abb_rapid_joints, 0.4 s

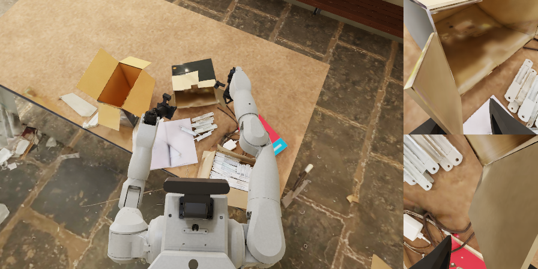R joints -73 -8 86 15 -4 -27 85, 777 -150 153, -21 11 -97, 91 -34 -24, 39. L joints 16 16 -9 -89 7 50 28, 705 179 172, 66 -44 -61, -47 -88 12, 40. Camera 50 -6 1447, 36 0 -93, 5 -100 1
T_ROB_R: MoveAbsJ [-73.1,-8.1,86.0,14.9,-4.0,-27.0,84.9], vmax, fine, tool0;
T_ROB_R: g_MoveTo 39.0;
T_ROB_L: MoveAbsJ [15.5,16.3,-9.2,-89.0,7.1,49.6,28.4], vmax, fine, tool0;
T_ROB_L: g_MoveTo 39.6;

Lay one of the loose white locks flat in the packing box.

T_ROB_R: MoveAbsJ [-73.3,-8.2,82.4,15.3,0.1,-26.8,86.2], vmax, fine, tool0;
T_ROB_R: g_MoveTo 40.2;
T_ROB_L: MoveAbsJ [15.2,16.5,-9.4,-89.1,7.3,50.4,29.0], vmax, fine, tool0;
T_ROB_L: g_MoveTo 40.1;
